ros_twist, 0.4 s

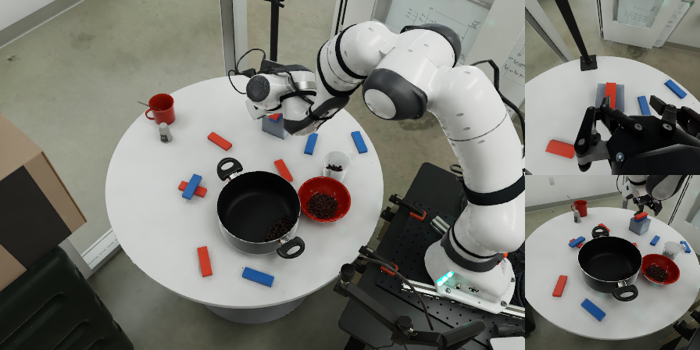R 634 -243 146, 4 -62 -78, -99 -12 4, 88. Camera 170 679 1243, 30 -48 -82, -85 -53 1

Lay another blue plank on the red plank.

twist: {linear: {x: -0.082, y: -0.014, z: -0.030}, angular: {x: 0.68, y: 0.11, z: 0.11}}
gripper: {position: 0.088}
